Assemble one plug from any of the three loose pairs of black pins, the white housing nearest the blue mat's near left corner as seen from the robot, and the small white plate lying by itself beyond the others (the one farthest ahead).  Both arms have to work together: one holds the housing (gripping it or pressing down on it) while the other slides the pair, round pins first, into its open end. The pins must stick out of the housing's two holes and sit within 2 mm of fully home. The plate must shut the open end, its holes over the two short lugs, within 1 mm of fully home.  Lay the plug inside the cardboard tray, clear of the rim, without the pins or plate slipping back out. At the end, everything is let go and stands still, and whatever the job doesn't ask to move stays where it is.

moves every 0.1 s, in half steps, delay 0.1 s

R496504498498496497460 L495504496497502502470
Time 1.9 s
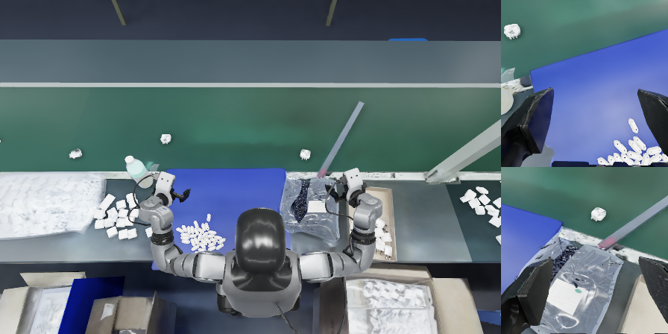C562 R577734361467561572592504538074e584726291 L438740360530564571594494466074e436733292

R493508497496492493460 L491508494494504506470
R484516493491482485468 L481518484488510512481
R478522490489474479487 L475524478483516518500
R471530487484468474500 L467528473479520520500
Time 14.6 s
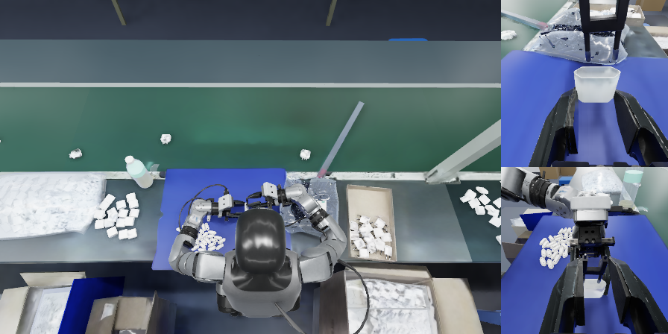C562 R496746345405530492492502600023e569734308 L502764345596529507508498400032e445742295

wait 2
R497510499508496505490
R497520499517494508490
R499522498515496505490
R502528496507498500490
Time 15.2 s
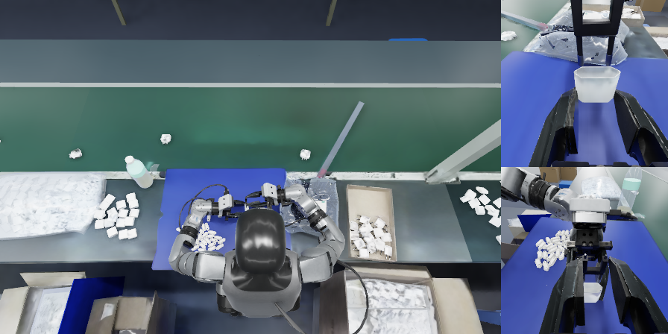C562 R496747345404526493491494599023e568735308 L502764345596529507508498400032e445742295

R501526494
R502528496
R501528494
R501532494495498496490
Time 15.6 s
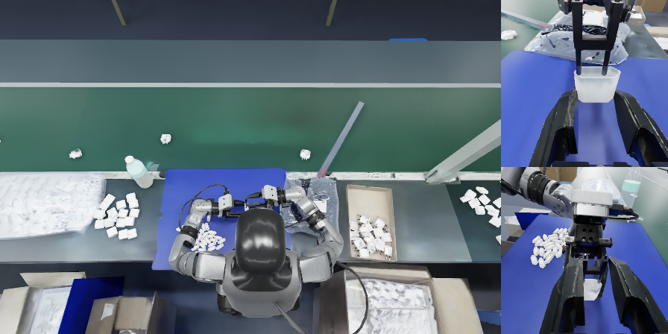C562 R495748346403524493490491599023e567736307 L501764345595529508509497400032e445742295

R503536493494498494490
R503536493494500494490 L502496499
R503532493495500491490 L502494499
R505530492495500491490 L503492501
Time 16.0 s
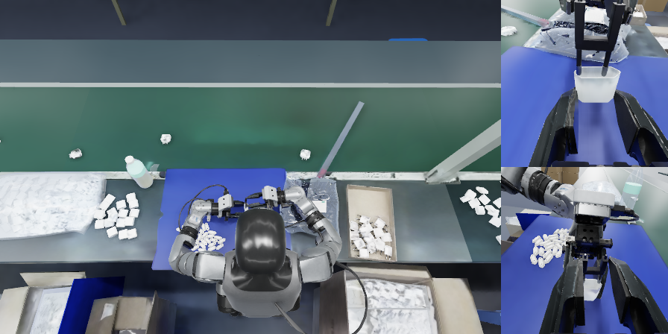C562 R495749345403523492489490599023e566737307 L501765345595530508510496401032e445742295

R505530492492500491490 L504492500
R505530492492500491490 L504494500
R505530492492502491490 L503494501
R503530493492502491490 L503494501
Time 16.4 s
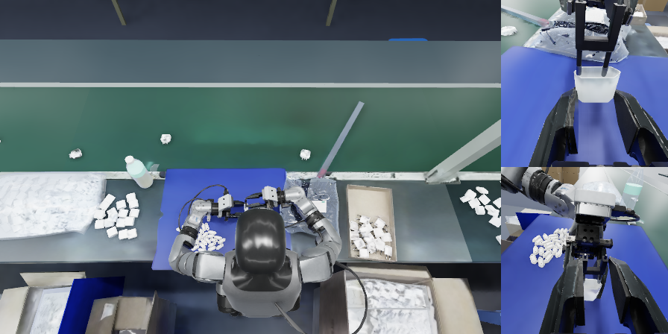C562 R495749345403523491489489599023e566737307 L501765345595530508509496401032e445742295

R503530493492502491490 L502494499
R503530493492502491490 L503496501
R503530493492502491490 L503496501
R505530492492502491490 L503496501
R505530492492502491490
R506530494492502491490
R506532494491502489490
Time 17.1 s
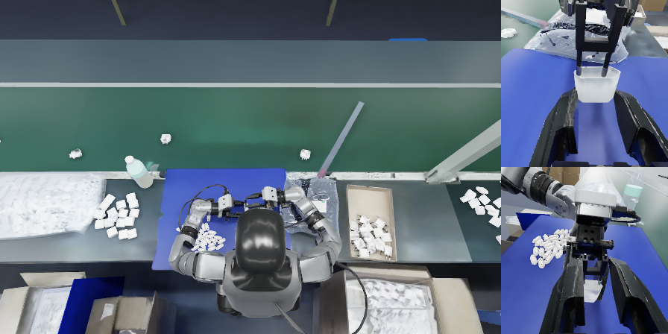C562 R495748345403522491489489599023e566737307 L501764345595529508509497400032e445742295

R506532494491502489490
R506522494489502490490
R506510494491502489490
R505500497489502490490
R505492497492502491490 L497502502
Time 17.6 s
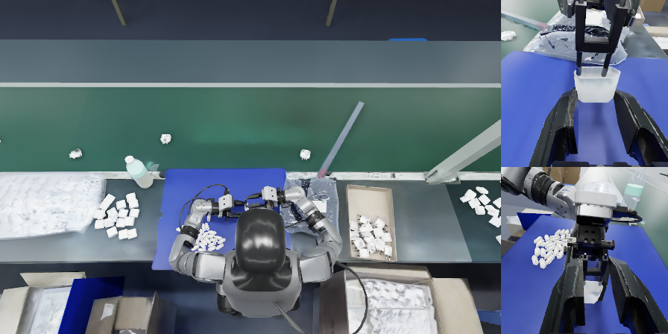C562 R495747345404525491488491599023e567736307 L502763345596528507507499400032e445742295

R503500498494502494490 L496506500
R503504498495502496490 L494510501495498503490
R503508498 L494512501493496504490
R503510498 L493512500493498504490
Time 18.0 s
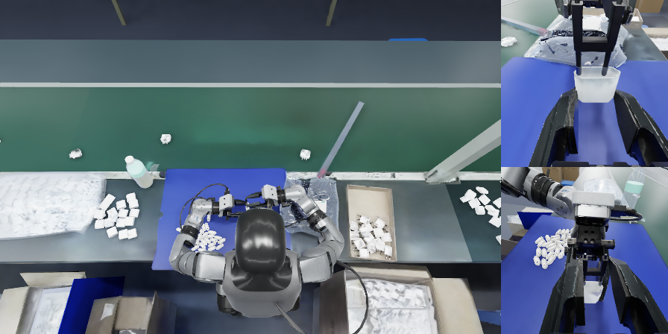C562 R495746345404526491489493599023e568735308 L502762345596527506507500400032e445742296

R502508496 L493514500495498503490
R502508496 L494512499
R501506497 L496508498
R501504497 L498504497
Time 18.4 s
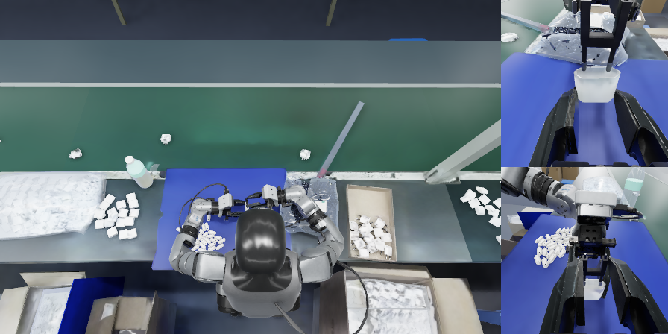C562 R496747345404526491489494599023e568735307 L502763346596528507508498400032e445742296

L500504496
hold
hold
hold
hold
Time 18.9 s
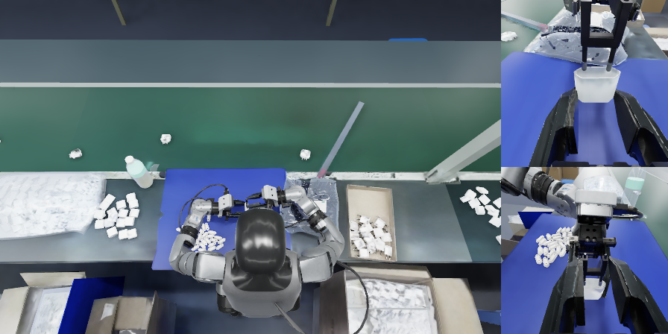C562 R496747344404527491489494599023e568735307 L502764345596528507508498400032e445742295

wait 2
R500502500497500507490
R501504502492500514490
R499510503494500513490
R499512503496500509490
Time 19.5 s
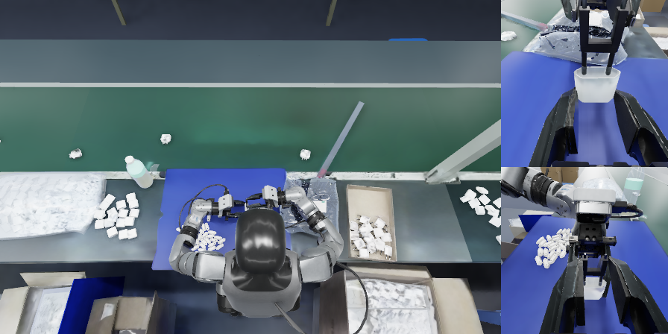C562 R496749345403521491490497599023e567737307 L502764345596528507508498400032e445742295

R501512502
R500516500
R499516498
R499518498
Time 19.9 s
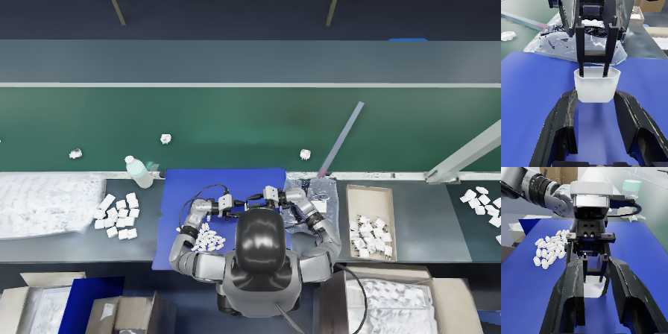C562 R496751345402520492491497600023e565738306 L502764345596528507508498400032e445742295

R499518498
R499512498
R498506497
R498504497
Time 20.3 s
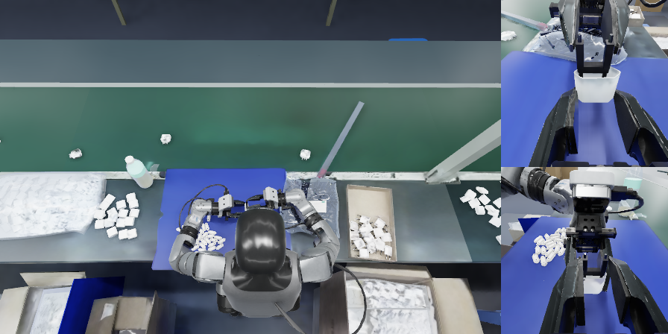C562 R496753345402520492491496599023e564738306 L502764345596528507508498400032e445742295

R498502497
R498502497
R498502497
R498502497
hold
R499500498
R498498497
R498502497
R499508498
